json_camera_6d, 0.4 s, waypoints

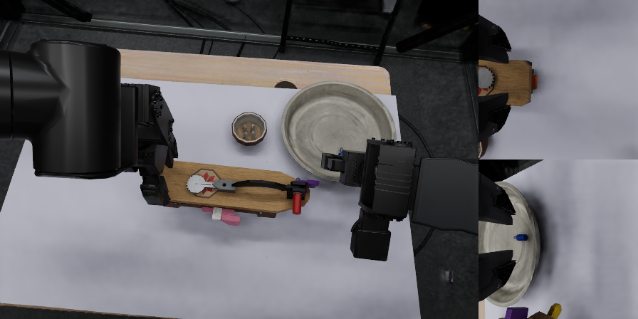R 209 4 740, 5 -8 100, -99 -9 4, 37. L -125 31 668, 6 40 92, 9 -92 39, 43. Camera 759, 0 -41 -91
{"right": {"position": [0.209, 0.004, 0.740], "rotation": [-0.090, 0.992, 0.084, -0.995, -0.093, 0.040], "gripper": 0.037}, "left": {"position": [-0.125, 0.031, 0.668], "rotation": [-0.994, -0.059, 0.093, 0.091, -0.915, 0.392], "gripper": 0.043}}

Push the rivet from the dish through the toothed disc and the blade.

{"right": {"position": [0.210, 0.002, 0.762], "rotation": [-0.095, 0.991, 0.095, -0.994, -0.099, 0.039], "gripper": 0.023}, "left": {"position": [-0.125, 0.031, 0.668], "rotation": [-0.994, -0.058, 0.092, 0.090, -0.916, 0.392], "gripper": 0.044}}
